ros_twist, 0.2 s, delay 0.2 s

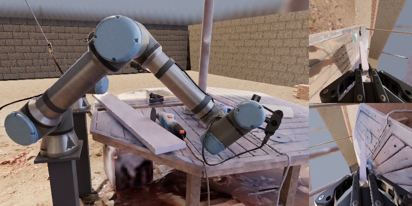R 738 -478 166, 59 76 -27, -40 -2 -92, 23. L 591 854 190, 83 -45 -32, 38 6 92, 23. Camera 201 -1193 421, 21 94 -26, 98 -21 0

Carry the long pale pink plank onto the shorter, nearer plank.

right_twist: {linear: {x: -0.002, y: -0.001, z: 0.020}, angular: {x: 0.00, y: 0.00, z: 0.00}}
right_gripper: {position: 0.000}
left_twist: {linear: {x: -0.002, y: 0.001, z: 0.008}, angular: {x: 0.00, y: 0.00, z: 0.00}}
left_gripper: {position: 0.000}
